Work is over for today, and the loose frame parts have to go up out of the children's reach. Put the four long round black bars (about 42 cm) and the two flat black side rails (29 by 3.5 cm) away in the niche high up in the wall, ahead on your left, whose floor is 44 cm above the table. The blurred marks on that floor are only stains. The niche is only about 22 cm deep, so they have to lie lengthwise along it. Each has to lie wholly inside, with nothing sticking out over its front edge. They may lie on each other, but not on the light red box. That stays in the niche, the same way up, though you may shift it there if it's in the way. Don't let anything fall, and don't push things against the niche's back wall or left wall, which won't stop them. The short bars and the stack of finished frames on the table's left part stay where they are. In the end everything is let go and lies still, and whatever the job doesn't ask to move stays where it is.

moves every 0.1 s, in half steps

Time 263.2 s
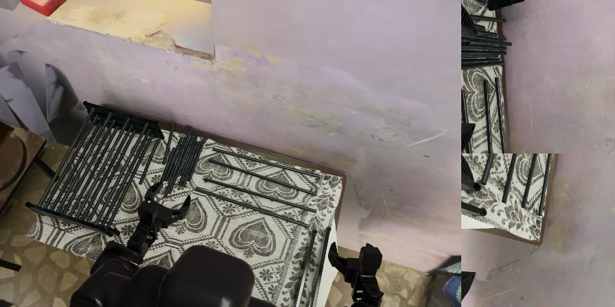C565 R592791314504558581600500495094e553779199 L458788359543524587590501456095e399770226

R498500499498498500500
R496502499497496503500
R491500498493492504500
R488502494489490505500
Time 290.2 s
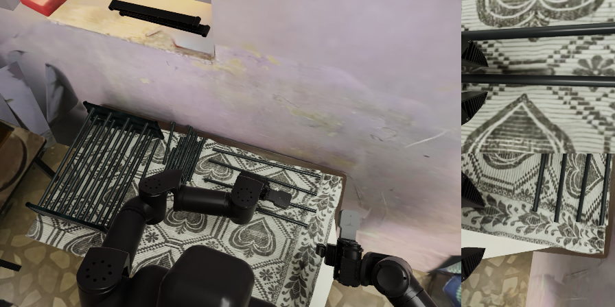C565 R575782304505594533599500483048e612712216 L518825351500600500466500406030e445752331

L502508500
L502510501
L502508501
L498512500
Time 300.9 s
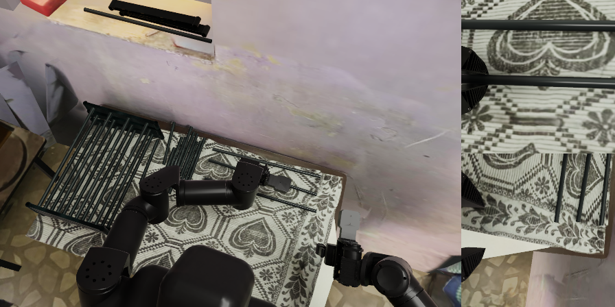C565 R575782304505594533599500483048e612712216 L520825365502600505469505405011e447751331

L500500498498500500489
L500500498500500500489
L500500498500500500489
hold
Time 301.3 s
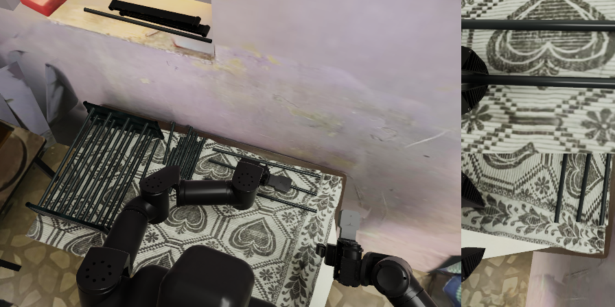C565 R575782304505594533599500483048e612712216 L520825365502600505469505405011e447750331

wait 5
L500488500
L500478500
L499446504
L495422505
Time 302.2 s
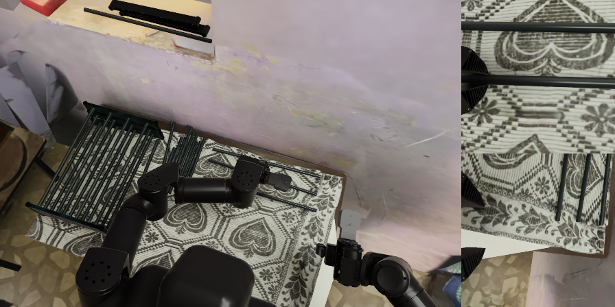C565 R575782304505594533599500483048e612712216 L519818365501600504470504405011e445747334

L480394521509502496490
L465382533513502495490
L440384549519500493490
L427392558523502493490
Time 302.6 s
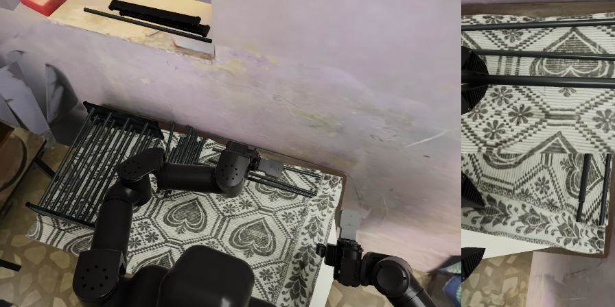C565 R575782304505594533599500483048e612712216 L509797372504599513470514406011e433736339

L416402561525502492490
L418402560524502490490
L417402558524500490490
L418400560525500492490e403450488
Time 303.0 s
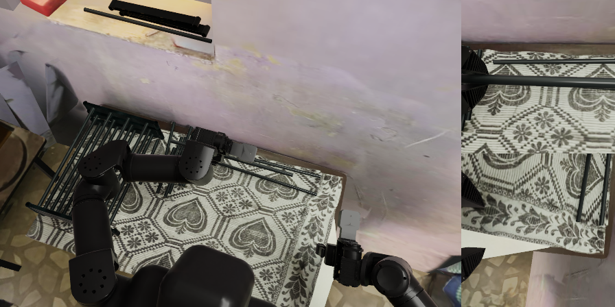C565 R575782304505594533599500483048e612712216 L491778384510595529471530409011e413728340

L418400560525502492490e405454481
L416398561525502492490
L416400561524500490490
L416400561524500490490
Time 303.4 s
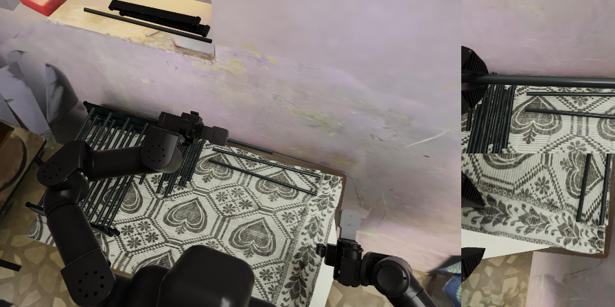C565 R575782304505594533599500483048e612712216 L473759396515589544472546416011e394721334

L413400559524500490490
L413400559525500492490
L413400559525500492490
L412402562524498490490
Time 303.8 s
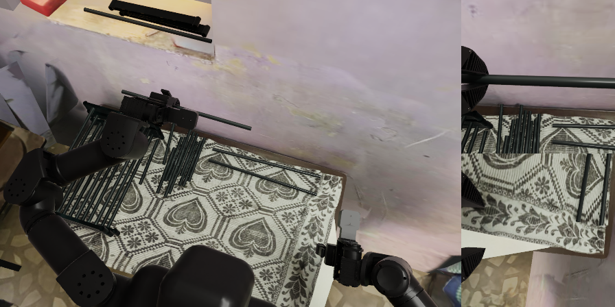C565 R575782304505594533599500483048e612712216 L456741408520579558475561425011e380717325

L408400563524498490490
L408400563525498492490
L409400567525498492490
L413404568523498493490
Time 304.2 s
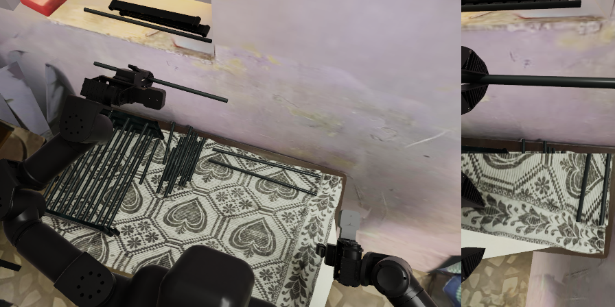C565 R575782304505594533599500483048e612712216 L438722421524567570478574436011e373714318

L420412578519498493490
L430420586517498492490
L449436598511498493490
L463448607507498496490e566494563
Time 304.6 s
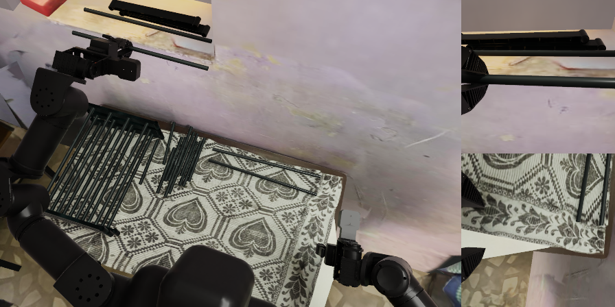C565 R575782304505594533599500483048e612712216 L426708439526560576481580444011e378711322

L487472612502500500490e592486575
L501492611496498499490
L510512588
L512524567496498499490
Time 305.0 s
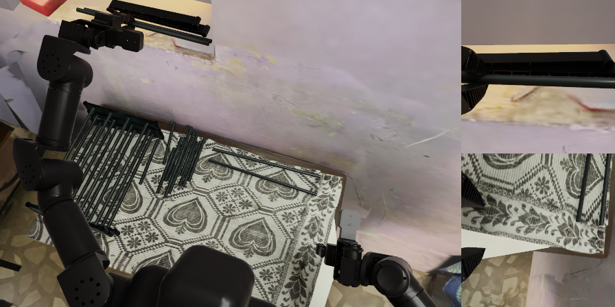C565 R575782304505594533599500483048e612712216 L427708458526561575480579442011e396707335

L503530538496498501514
L502524518498498500509
L497512507500500500507
L502508501
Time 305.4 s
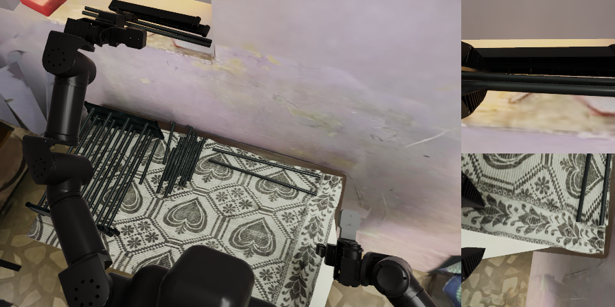C565 R575782304505594533599500483048e612712216 L427712462525562574481579441019e402705337

hold
hold
hold
hold
L498496490
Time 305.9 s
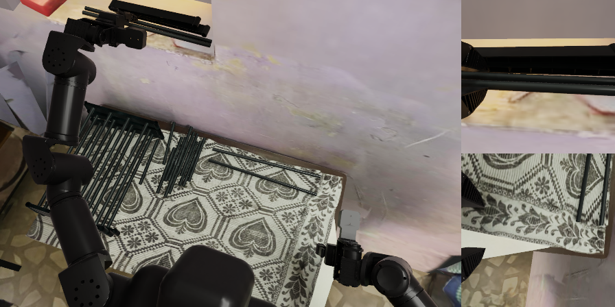C565 R575782304505594533599500483048e612712216 L427712462525562574481578441019e401706337

L495492481
L489488453
L489484429
L499492398500504502500
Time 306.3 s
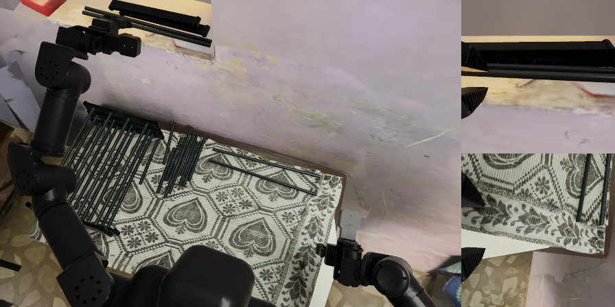C565 R575782304505594533599500483048e612712216 L425710450525562574481578441019e389710331

L512502376500506502500
L533526371495506503500
L549546376491506504500
L571572399485506508500
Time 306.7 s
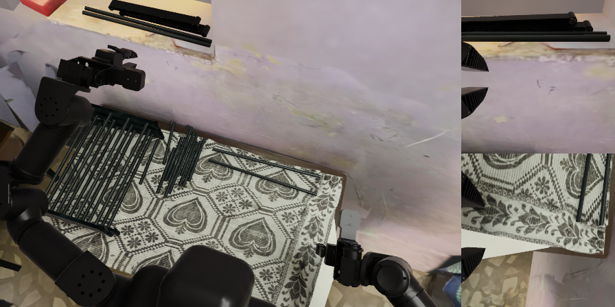C565 R575782304505594533599500483048e612712216 L431716426526566570479575438019e374715319

L578588422481504508500
L589602442479504509500
L592604454478502509500e540538538
L593606458478502509500e552542545
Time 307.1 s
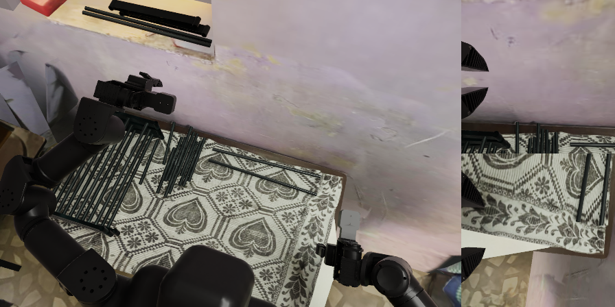C565 R575782304505594533599500483048e612712216 L448735415522577560474563427019e379720323

L595604459477502507500
L591604460477502507505
L593606460477502507505
L589606459478500509505
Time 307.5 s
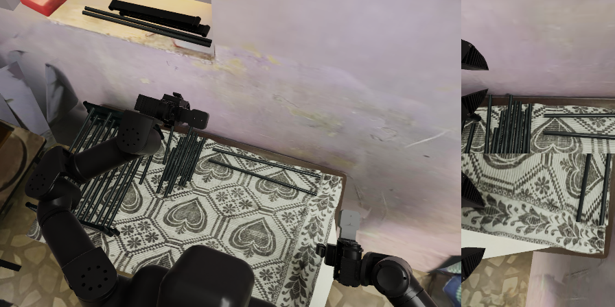C565 R575782304505594533599500483048e612712216 L466756407518587546470550418023e391727331

L589606459478500509500
L587606461478500509500
L585606462476500510500
L585606462476500510500
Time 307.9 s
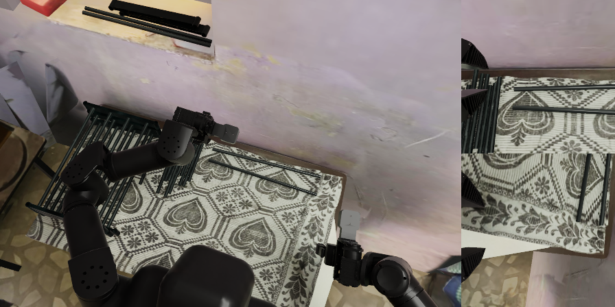C565 R575782304505594533599500483048e612712216 L485777398512594531468534412025e408733337

L585604462478500509500
L585604462478500509500
L585606460478498509500
L582604462479498509500
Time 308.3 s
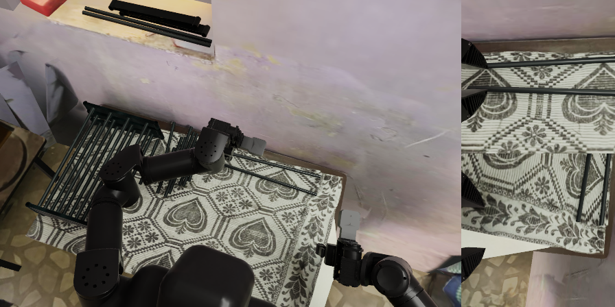C565 R575782304505594533599500483048e612712216 L503798390507598516466518408025e428739339

L578604463479498509500e604522488
L558592474485500506500e585520484
L542580486491500504500
L521558493495498503505
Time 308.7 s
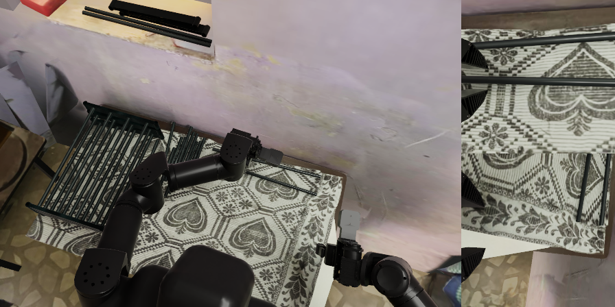C565 R575782304505594533599500483048e612712216 L514815385503600507465508407025e444744336

L513538495496498501505
L504518501
L502506500
hold
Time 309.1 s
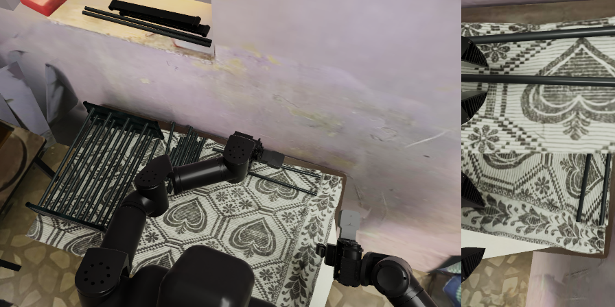C565 R575782304505594533599500483048e612712216 L515818385503600506466507406029e447745334

hold
L502506500
L502512501
L500524502
L500532502
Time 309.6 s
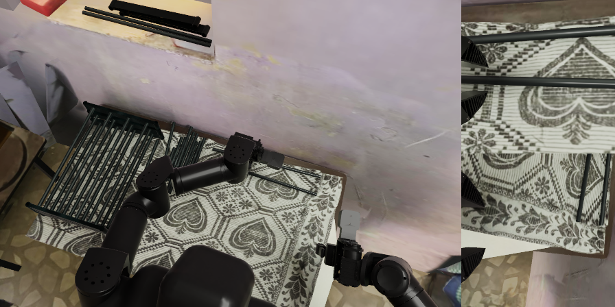C565 R575782304505594533599500483048e612712216 L516821386503600507466507406029e448746334

L498528500
L500520498
L500510500500500500470
L502504500500500500470
